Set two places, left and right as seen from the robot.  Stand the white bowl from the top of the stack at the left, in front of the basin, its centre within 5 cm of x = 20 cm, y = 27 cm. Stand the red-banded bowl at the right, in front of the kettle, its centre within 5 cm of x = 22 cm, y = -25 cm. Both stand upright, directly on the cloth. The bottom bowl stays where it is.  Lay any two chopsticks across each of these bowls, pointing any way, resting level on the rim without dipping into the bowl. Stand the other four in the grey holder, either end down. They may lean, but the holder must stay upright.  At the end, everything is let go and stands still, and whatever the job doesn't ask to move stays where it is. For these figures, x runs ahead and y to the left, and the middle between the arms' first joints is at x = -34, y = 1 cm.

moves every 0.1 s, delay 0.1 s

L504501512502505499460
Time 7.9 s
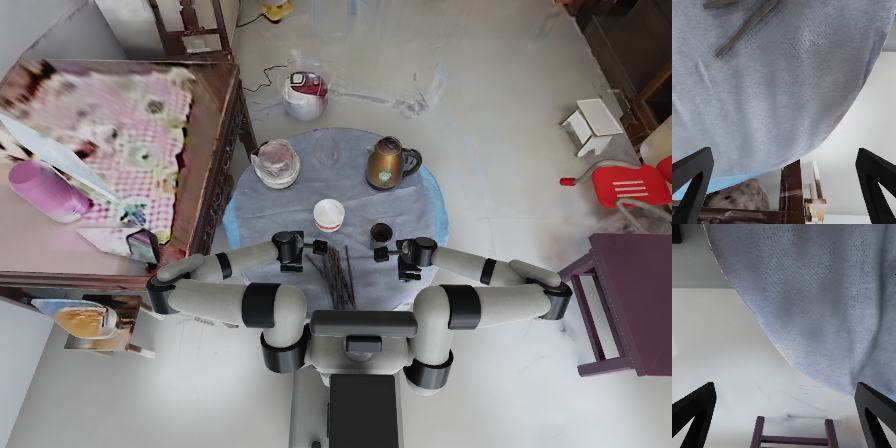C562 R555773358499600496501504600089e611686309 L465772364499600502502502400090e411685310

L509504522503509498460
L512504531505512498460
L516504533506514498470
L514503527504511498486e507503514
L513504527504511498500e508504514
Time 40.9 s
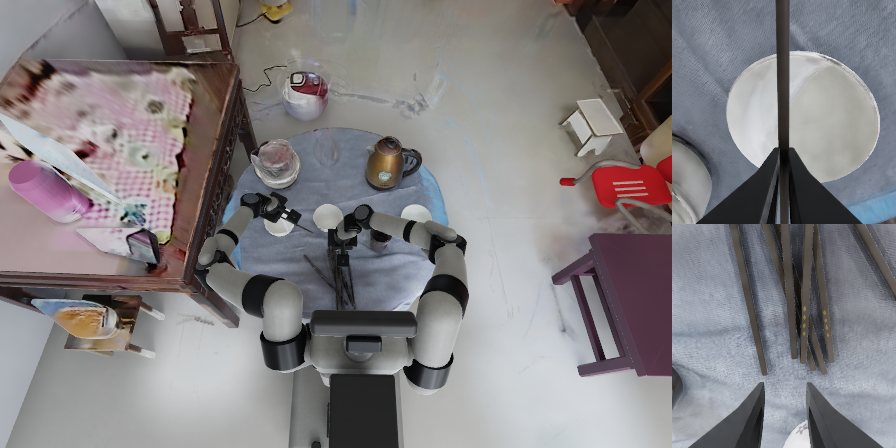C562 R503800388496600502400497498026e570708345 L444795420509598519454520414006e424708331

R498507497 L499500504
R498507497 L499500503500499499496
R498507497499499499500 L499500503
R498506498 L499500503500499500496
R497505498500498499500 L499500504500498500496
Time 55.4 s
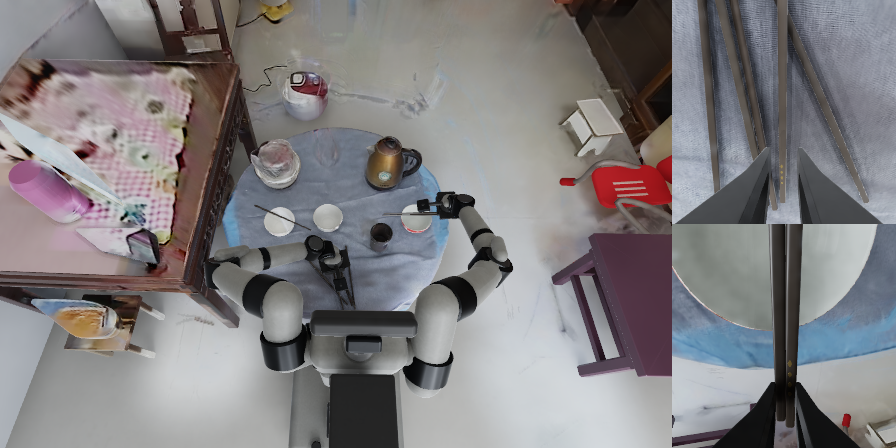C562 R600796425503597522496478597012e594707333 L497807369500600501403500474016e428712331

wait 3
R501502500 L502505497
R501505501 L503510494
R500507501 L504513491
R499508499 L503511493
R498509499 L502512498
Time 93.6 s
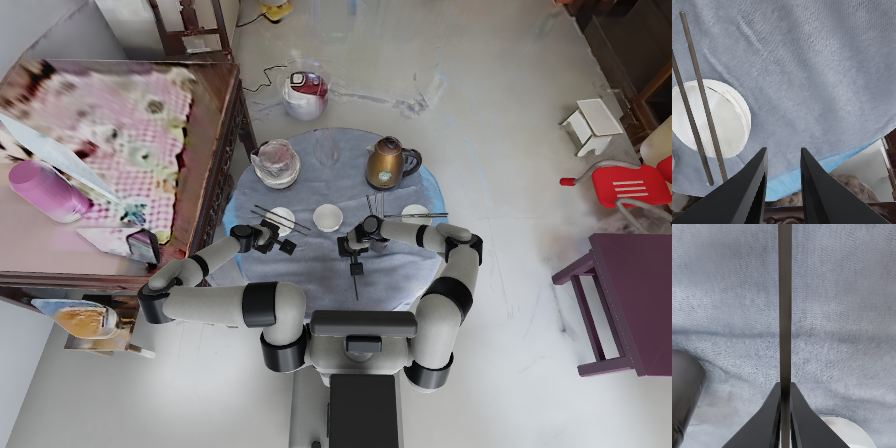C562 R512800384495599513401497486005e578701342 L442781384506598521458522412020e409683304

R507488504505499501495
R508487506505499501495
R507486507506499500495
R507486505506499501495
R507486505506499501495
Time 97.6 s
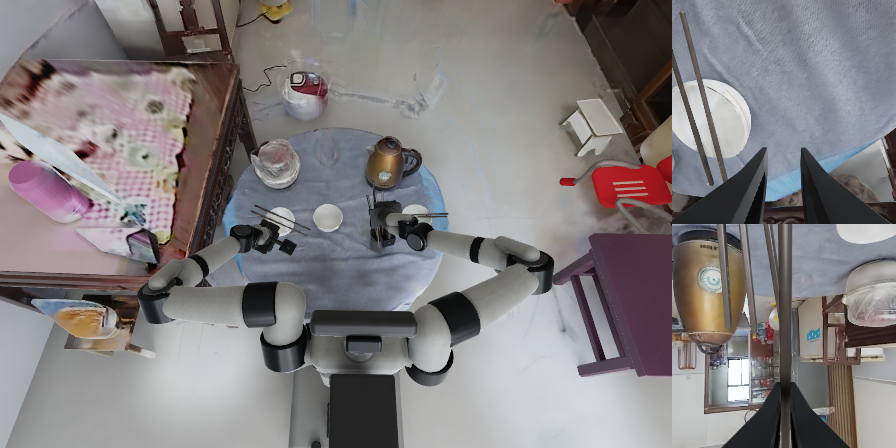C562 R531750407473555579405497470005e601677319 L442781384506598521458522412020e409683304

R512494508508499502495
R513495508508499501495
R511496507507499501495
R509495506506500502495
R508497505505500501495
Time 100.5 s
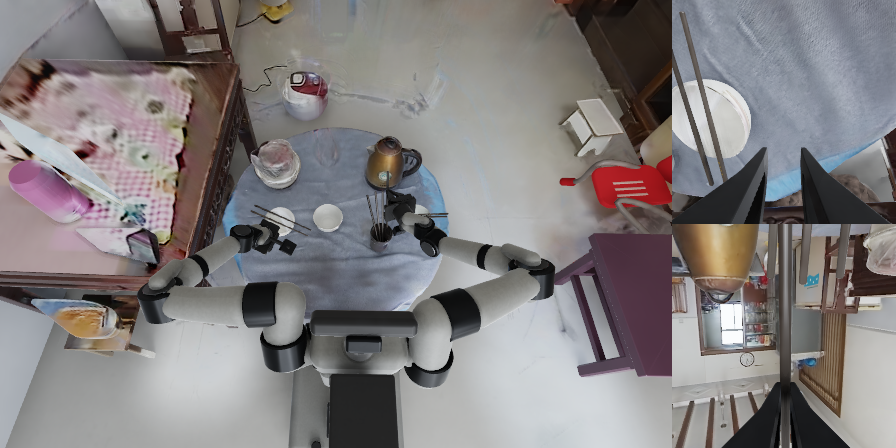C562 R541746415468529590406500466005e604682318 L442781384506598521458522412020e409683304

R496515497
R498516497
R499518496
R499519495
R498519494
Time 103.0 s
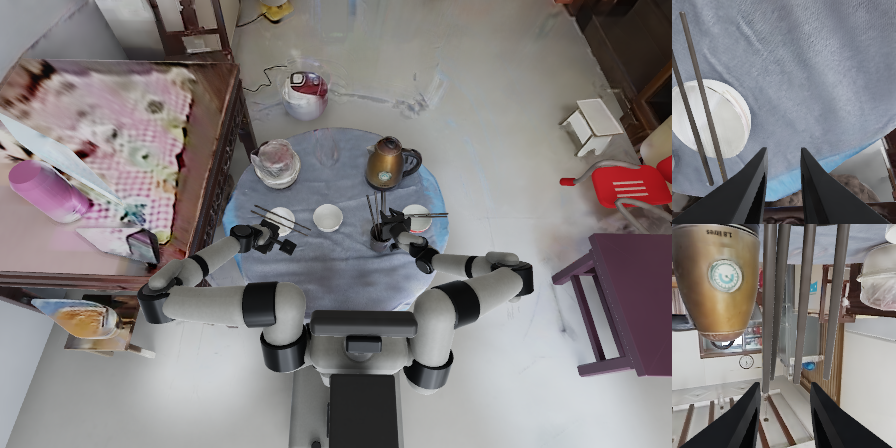C562 R541770410467529590406499465032e602697323 L442781384506598521458522412020e409683304

R507491495
R507492494e501488497
R506491491e501486496
R506489490
R506487491
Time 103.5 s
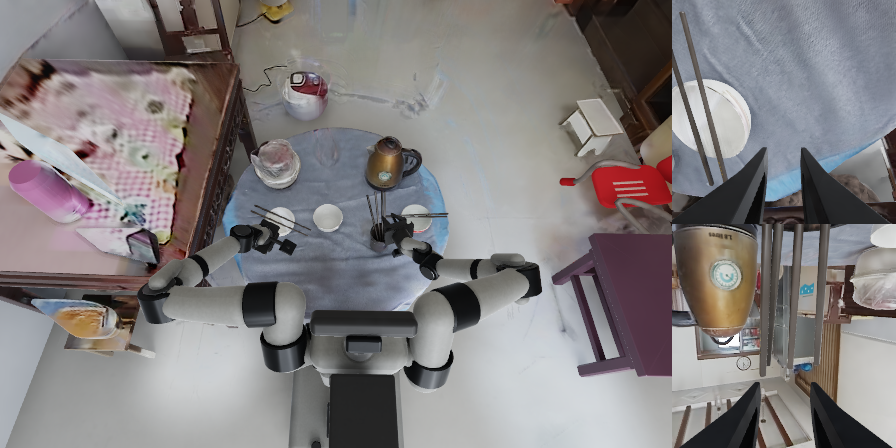C562 R542767405466529589407500464032e603692320 L442781384506598521458522412020e409683304

R508489490
R507494492
R506492493
R506490491
R507490488
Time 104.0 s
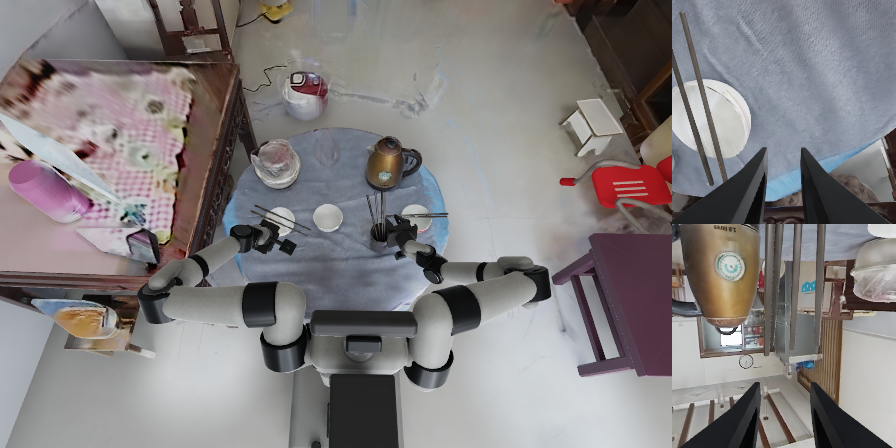C562 R544763400467529590406499465032e605688316 L442781384506598521458522412020e409683304

R508490489
R506491491e500487495
R504494496e498491499
R502495502
R500496504
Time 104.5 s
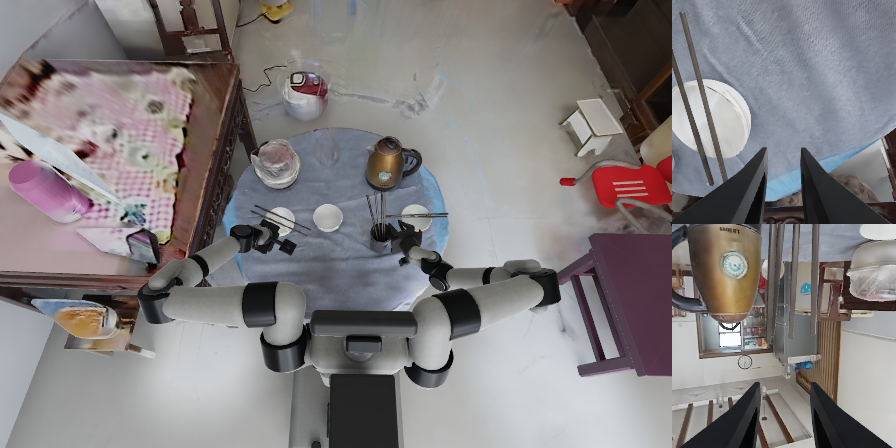C562 R547761394466530589406500465032e606683313 L442781384506598521458522412020e409683304

R501497503
R501497503
R502497503
R501497503
R501499502
hold
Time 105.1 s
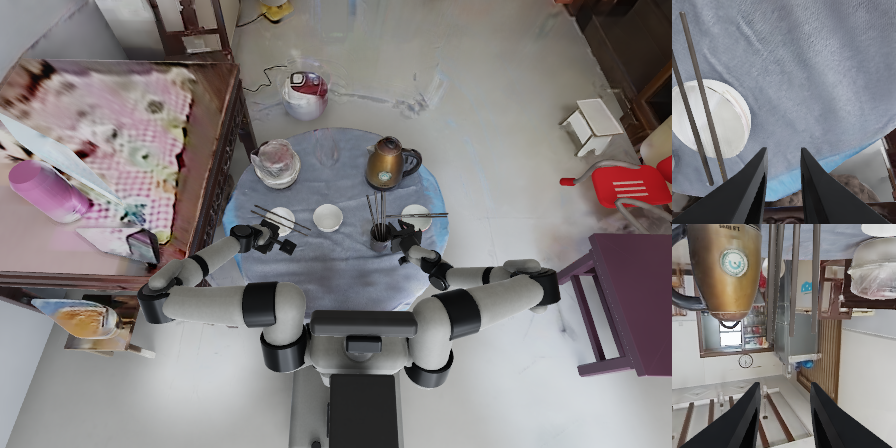C562 R547760395467529590406500465032e606683313 L442781384506598521458522412020e409683304

hold
hold
hold
hold
hold
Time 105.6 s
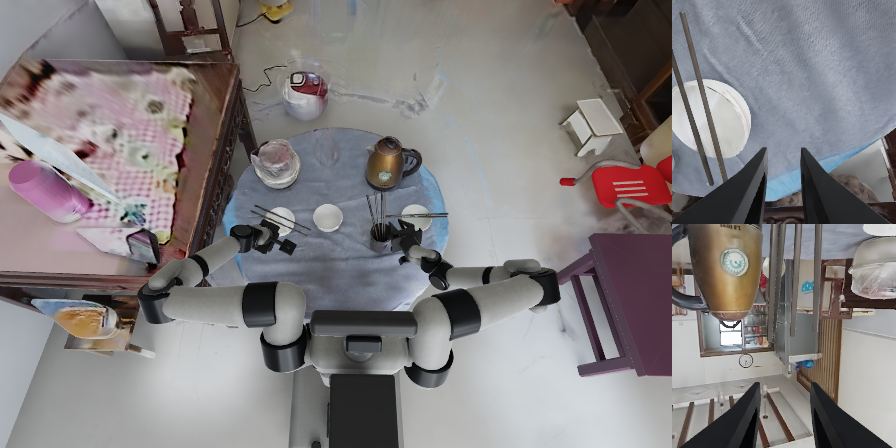C562 R547760395467529590406500465032e606683313 L442781384506598521458522412020e409683304

hold
hold
hold
hold
hold
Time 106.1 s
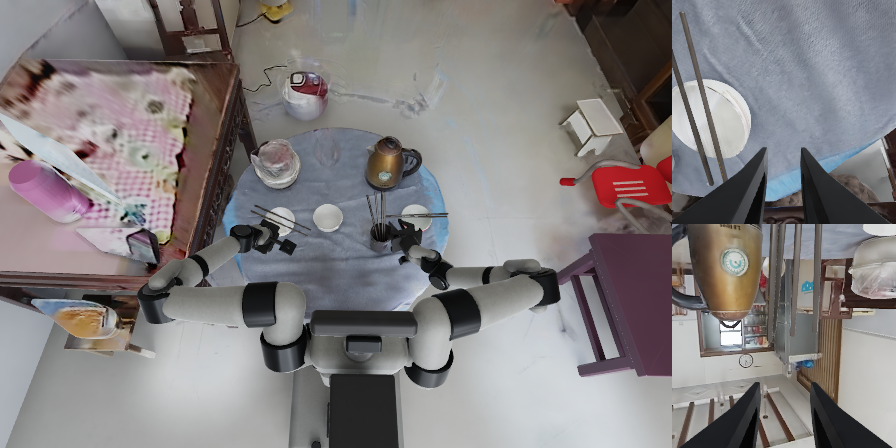C562 R547760395467529590406500465032e606683313 L442781384506598521458522412020e409683304

hold
hold
hold
hold
hold
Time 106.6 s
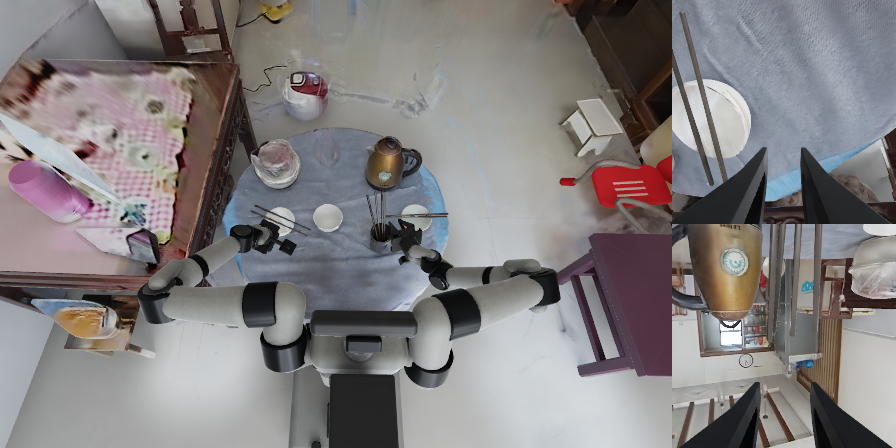C562 R547760395467529590406500465032e606683313 L442781384506598521458522412020e409683304

done
